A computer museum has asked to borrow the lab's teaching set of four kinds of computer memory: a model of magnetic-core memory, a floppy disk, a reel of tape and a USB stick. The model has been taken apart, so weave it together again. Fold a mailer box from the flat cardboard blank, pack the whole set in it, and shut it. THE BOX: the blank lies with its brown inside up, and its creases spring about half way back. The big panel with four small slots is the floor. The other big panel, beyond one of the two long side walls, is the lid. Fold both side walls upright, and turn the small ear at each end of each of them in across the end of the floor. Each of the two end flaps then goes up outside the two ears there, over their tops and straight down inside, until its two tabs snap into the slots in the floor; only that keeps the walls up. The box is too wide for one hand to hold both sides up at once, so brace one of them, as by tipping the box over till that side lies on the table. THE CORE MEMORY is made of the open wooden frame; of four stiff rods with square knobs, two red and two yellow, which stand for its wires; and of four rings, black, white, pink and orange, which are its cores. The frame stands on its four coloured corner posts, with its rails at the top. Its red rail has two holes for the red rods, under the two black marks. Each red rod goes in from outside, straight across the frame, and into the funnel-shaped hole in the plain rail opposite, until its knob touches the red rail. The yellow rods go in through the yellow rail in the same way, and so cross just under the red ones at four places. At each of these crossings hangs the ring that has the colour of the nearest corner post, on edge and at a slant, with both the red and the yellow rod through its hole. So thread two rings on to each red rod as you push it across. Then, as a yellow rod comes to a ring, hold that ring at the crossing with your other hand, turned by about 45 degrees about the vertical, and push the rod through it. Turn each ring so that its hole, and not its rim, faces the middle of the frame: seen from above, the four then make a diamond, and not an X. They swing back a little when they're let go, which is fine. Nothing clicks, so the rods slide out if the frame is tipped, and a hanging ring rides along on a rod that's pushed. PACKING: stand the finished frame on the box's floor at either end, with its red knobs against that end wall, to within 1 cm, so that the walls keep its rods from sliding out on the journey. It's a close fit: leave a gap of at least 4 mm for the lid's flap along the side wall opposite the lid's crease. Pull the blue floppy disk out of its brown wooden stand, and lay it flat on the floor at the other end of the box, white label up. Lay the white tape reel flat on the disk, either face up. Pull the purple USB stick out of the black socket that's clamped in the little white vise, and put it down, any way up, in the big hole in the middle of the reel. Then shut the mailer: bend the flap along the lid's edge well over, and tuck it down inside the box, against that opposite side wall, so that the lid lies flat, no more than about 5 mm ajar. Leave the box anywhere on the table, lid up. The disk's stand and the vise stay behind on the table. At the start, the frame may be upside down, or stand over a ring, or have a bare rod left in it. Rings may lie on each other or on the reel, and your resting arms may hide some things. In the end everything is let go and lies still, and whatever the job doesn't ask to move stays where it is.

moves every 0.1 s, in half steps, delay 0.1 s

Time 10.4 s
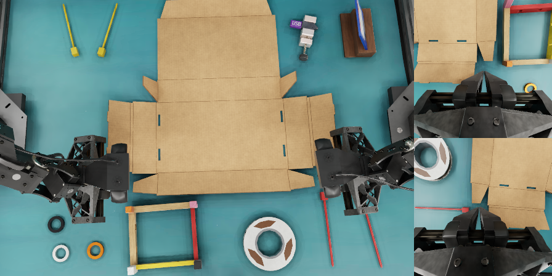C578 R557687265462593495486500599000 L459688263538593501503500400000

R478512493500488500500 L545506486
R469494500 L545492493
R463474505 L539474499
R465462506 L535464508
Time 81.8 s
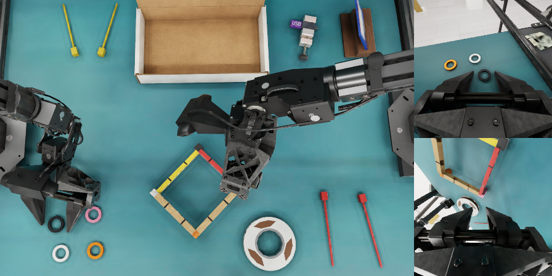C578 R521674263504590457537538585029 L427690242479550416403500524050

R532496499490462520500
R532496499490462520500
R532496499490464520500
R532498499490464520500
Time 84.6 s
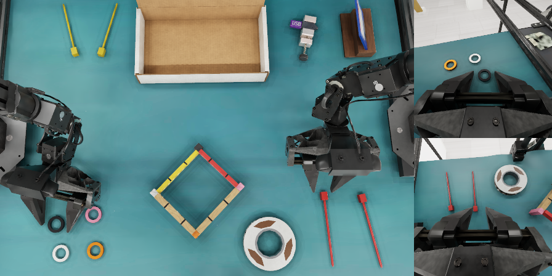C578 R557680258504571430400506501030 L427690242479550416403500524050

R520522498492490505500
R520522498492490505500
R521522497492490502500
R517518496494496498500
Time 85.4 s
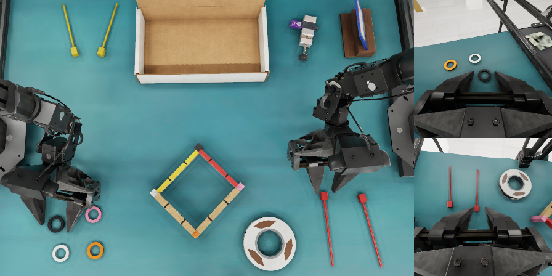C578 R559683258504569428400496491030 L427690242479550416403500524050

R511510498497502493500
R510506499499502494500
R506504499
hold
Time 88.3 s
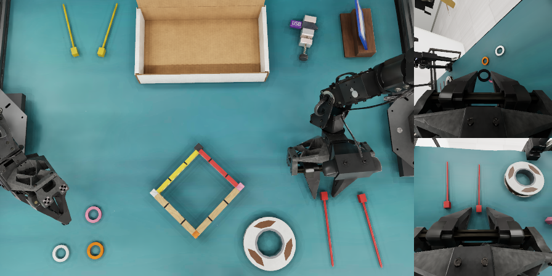C578 R560691256506568426400500492034 L438673246536563431431568526031

L551484516524490466490
L556486519525490468490
L563488521530490472490
L572484522532488473490
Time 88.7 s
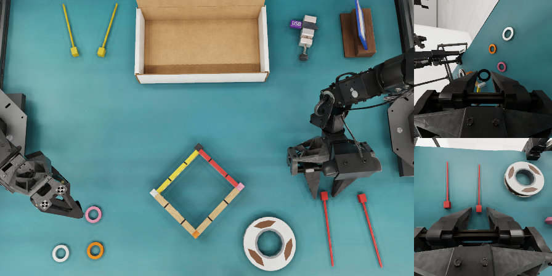C578 R560691256506568426400500492034 L445671249551564442446576536031

L576486522536488478490
L579488522538486481490
L580490523539486487490
L580492523540486492490
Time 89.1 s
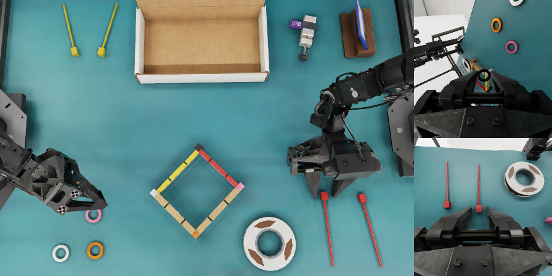C578 R560691256506568426400500492034 L456670254563567461455573552031

L582490524542486498490
L578488523540488500490
L556488512526490504490
L558492513521484511490
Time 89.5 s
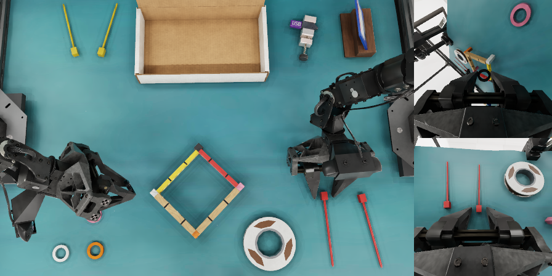C578 R560691256506568426400500492034 L468671259566573483453557567031

L569490515526482514490
L578492519530484519490
L580490520530484524490
L580492523524484529490
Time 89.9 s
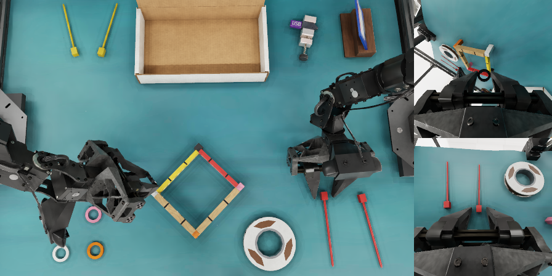C578 R560691256506568426400500492034 L478672263557582503443538573031

L579494524520484532490
L556492519510486521490
L549494517504488519490
L549494512502492520490
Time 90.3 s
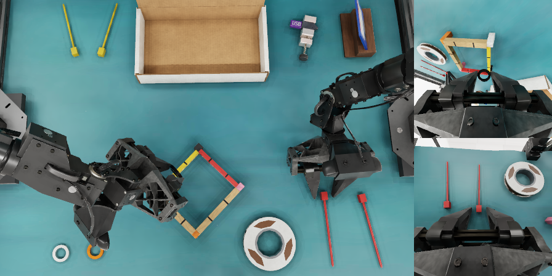C578 R560691256506568426400500492034 L488674266541590516433517572031

L550494515502492520490
L537490512501492513490
L532488509499494509490
L532490506498498511490
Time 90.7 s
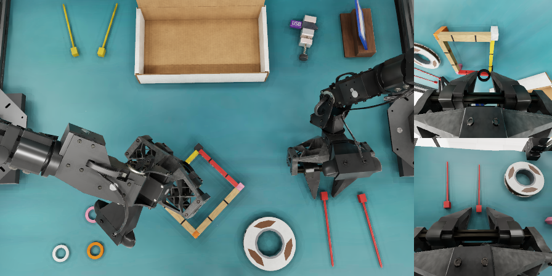C578 R560691256506568426400500492034 L493676268528594519430507571031

L531490508496498510490
L530490509497496508490
L528488508498496506490
L528488508498496506490
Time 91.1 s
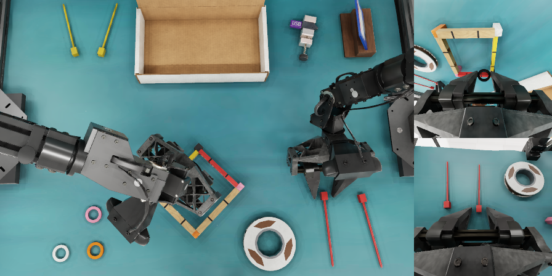C578 R560691256506568426400500492034 L496678269520596518429501570031

L526488507498498506490
L523482508
L518480505
L514478504
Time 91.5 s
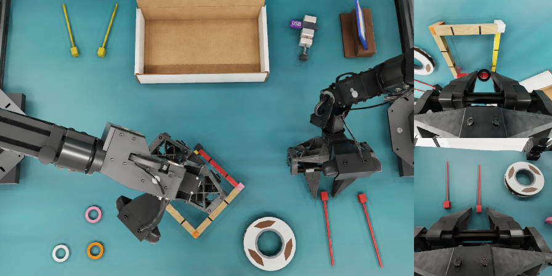C578 R560691256506568426400500492034 L497679269514597518429497570031

L514480504
L514478504
L511482502
L506486502
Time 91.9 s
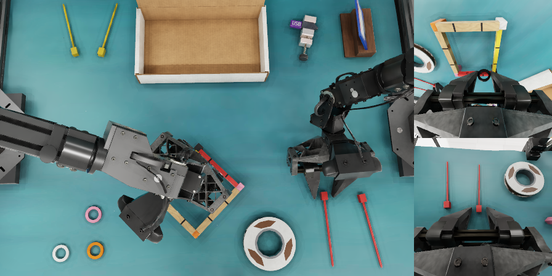C578 R560691256506568426400500492034 L499678270515597518428498570031

L504490500
L503492499
L502492501
L502496501
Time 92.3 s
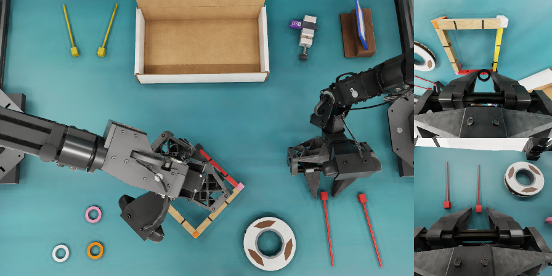C578 R560691256506568426400500492034 L499677270516597518428499570031

hold
hold
hold
R501500498500500500467
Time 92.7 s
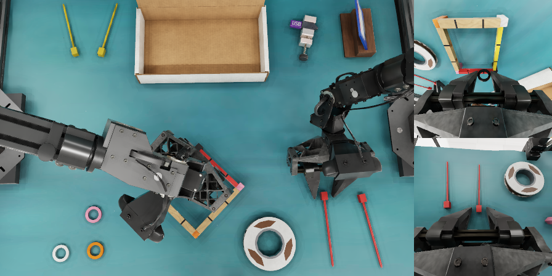C578 R560691256506568426400500492034 L499677270516597518428499570031

R500500500500500500467
R500500500500500500480
R500500500500500500490
R500500500500500500490
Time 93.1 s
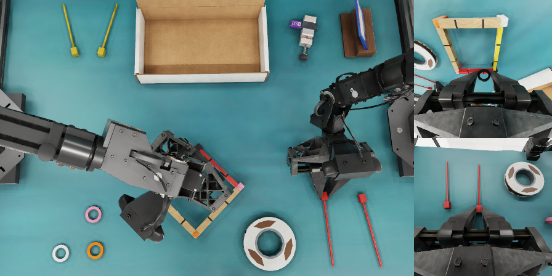C578 R560691256506567426400500492011 L499677270516597518428499570031

R500500500500500500490
R501476503
R500450504
R481454530499514502490
R465468556500528504490
R465484551501526503490
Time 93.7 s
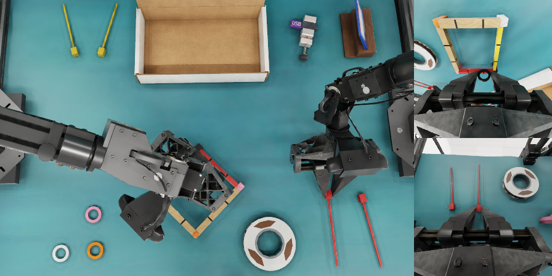C578 R560685258504567426400501495011 L499677270516597518428499570031

R462490556501528503490
R459492561499530502490
R460494560500528504490
R459494564499532502490
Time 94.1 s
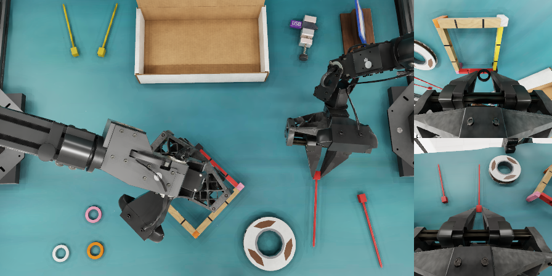C578 R554684267492567426401500512011 L499677270516597518428499570031

R457498568499534502490
R461498561499530502490
R458498566499532502490
R455498571499534502490
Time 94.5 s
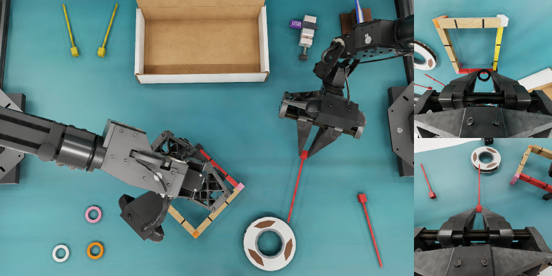C578 R549684277479566428404500528011 L499677270516597518428499570031

R461498561499530502490
R461498565499532502490
R458498573499534502490
R462496564500528500490
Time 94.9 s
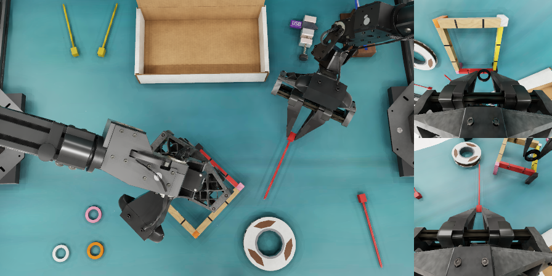C578 R543684286466566433410500544011 L499677270516597518428499570031

R465496563500530500490
R464496560501528503490
R467498560501526503490
R472498551501522503490
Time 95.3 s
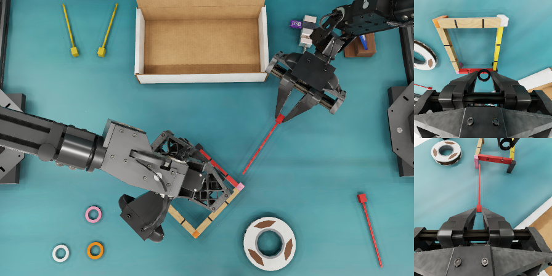C578 R537684295456566438418500558011 L499677270516597518428499570031

R472496537499518502490
R469496530500518500490
R470494526502516501490
R477496521501512503490
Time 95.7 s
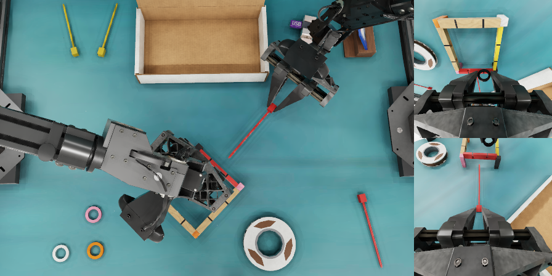C578 R534684301451566443425501566011 L499677270516597518428499570031

R479496510501506503490
R480496502
R479496496
R480496494
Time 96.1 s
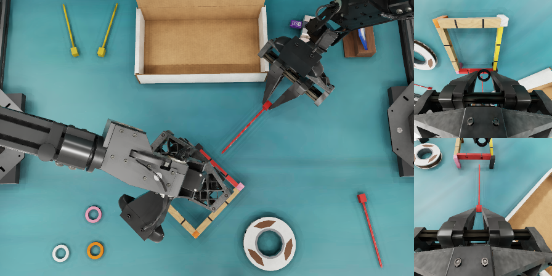C578 R532684301449565445427500568011 L499677270516597518428499570031

R479494496
R483494501
R488494504
R489496507
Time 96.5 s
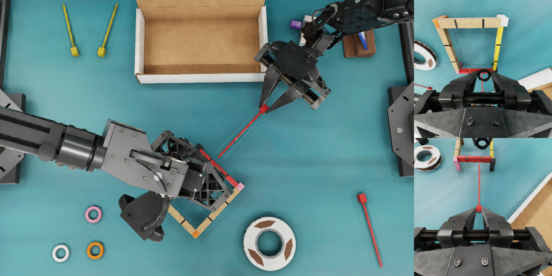C578 R530684299449566444427500568011 L499677270516597518428499570031

R491496506
R491494506
R491496506
R491496506
R495498504
hold
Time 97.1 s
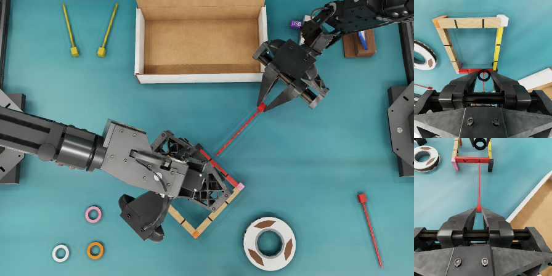C578 R529684300448565445427500569011 L499677270516597518428499570031

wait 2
L500504500
L502510501
L503516502
L502522504503498499490
L500526504
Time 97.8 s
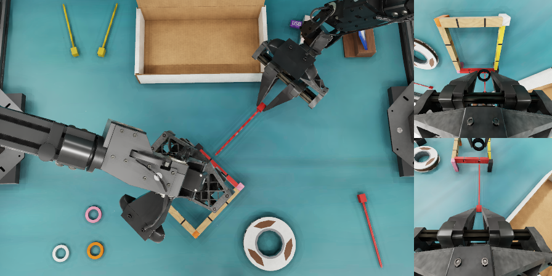C578 R529684300448565445427500569011 L500677269518597518428500570031

L498530506504498500490
L495532504
R500500500 L493532503503500502490
L493532503
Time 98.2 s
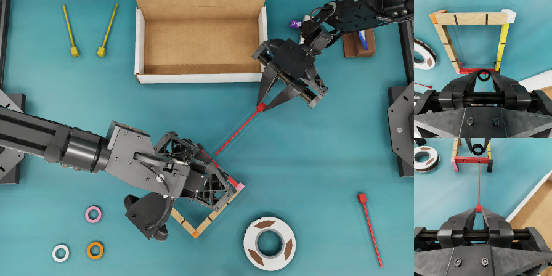C578 R529684300448565445427500569011 L501679270519596519428501570031

L493534503503500502490
L493534503
L492530502503498502490
R498500499 L492524502
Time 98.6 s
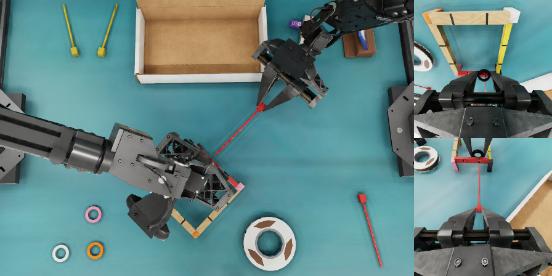C578 R529684300448565445427500569011 L502682271520596520428501570031

L490518501
R499500497 L490516501
R498500496 L490516501
R497502493 L490516501
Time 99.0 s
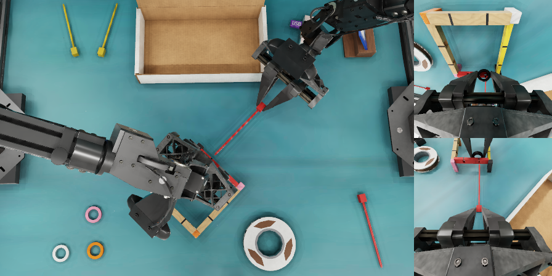C578 R529684300448565445428500569011 L502683271521596521428501569031

R494500491 L491512499
R492500490 L496508500
R489500491 L498502499
R490500489
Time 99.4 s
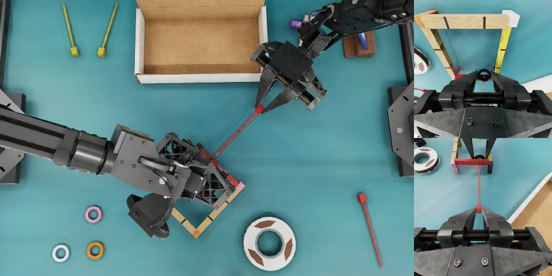C578 R528684299448565445427500569011 L501684271519596521427499569031

R490500489
R488500490
R486498489
R487498487
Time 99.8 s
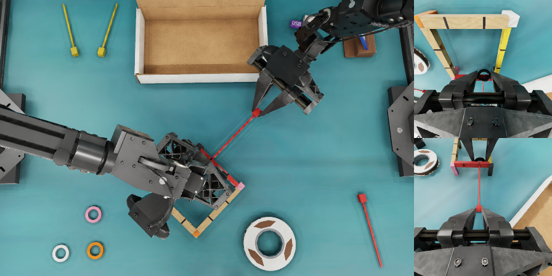C578 R526684297448565445427500569011 L501685271519596521427499569031

R489500488
R487500487 L500502500
R486500489
R486500489
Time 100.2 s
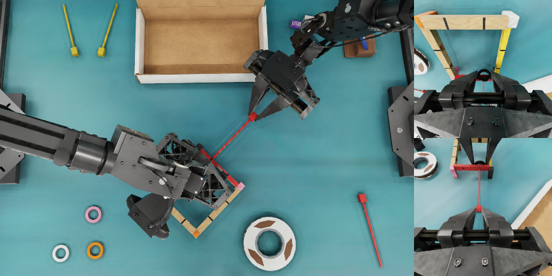C578 R524684295448565445427500569011 L501685271519596521427499569031

R489500488 L500502500
R487498487 L498504499
R487498487
R487500487 L500502500
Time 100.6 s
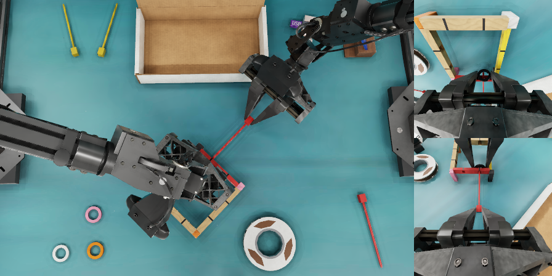C578 R522684293448566445427500569011 L501685271519596521428499569031

R486500489
R486500489
R488500490
R487498487
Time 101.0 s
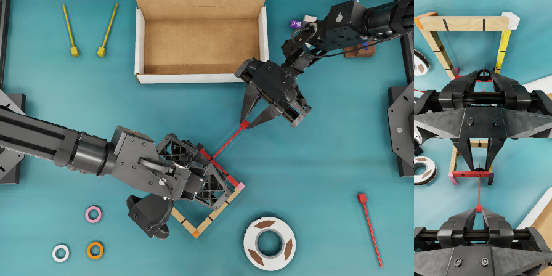C578 R520684291448566445427500569011 L501685271519596521428499569031

R486500489
R487500487
R487498487
R487500487
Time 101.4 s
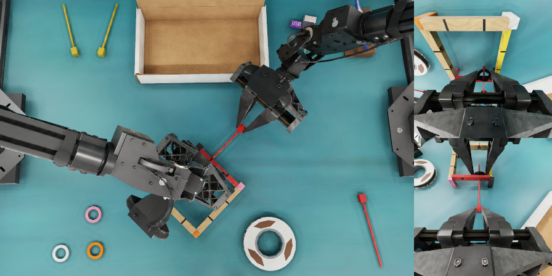C578 R518684289448566445427500569011 L501685271519596521428499569031

R489500488
R489500488
R487500487
R485500486
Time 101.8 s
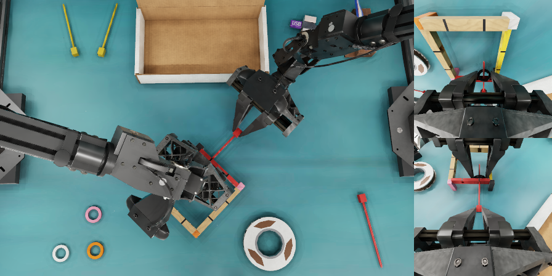C578 R516684287448566445428500569011 L501685271519596521428499569031

R487500487
R489500488
R487498487
R487500487
